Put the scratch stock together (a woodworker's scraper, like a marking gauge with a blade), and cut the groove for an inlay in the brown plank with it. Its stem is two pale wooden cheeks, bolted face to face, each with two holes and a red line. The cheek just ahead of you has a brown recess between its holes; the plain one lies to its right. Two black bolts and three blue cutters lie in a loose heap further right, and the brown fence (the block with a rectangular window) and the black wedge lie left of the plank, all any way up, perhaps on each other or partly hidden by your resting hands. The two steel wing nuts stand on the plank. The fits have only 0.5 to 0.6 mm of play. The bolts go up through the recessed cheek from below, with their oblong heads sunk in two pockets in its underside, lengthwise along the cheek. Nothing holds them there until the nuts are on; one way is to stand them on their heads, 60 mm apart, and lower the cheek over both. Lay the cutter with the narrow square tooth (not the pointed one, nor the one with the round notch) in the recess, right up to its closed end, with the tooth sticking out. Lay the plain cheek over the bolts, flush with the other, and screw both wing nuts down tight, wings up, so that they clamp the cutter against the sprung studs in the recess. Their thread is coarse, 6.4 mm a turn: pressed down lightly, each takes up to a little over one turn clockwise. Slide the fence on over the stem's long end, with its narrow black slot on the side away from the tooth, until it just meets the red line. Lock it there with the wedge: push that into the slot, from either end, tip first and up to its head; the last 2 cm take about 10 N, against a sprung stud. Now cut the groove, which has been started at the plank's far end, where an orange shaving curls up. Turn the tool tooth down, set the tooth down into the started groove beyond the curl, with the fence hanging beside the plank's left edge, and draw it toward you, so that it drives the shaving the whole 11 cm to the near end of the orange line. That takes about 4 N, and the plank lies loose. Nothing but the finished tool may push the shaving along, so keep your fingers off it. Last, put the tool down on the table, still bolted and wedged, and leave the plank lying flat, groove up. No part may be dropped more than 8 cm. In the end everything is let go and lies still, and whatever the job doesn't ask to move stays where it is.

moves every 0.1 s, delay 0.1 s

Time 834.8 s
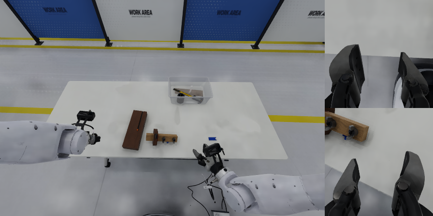C556 R542675307454537581589516543054e615586252 L411665317487589543599514500045e407536259

hold
hold
hold
hold
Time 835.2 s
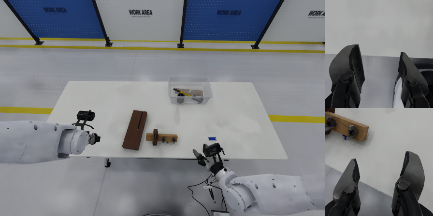C556 R542675307454537581589516543054e615586252 L411665317487589543599514500045e407536259

hold
hold
hold
hold
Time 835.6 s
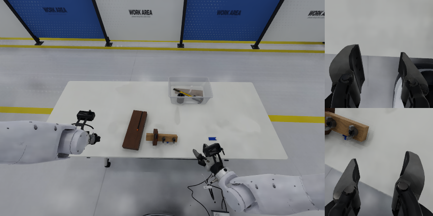C556 R542675307454537581589516543054e615586252 L411665317487589543599514500045e407536259

done
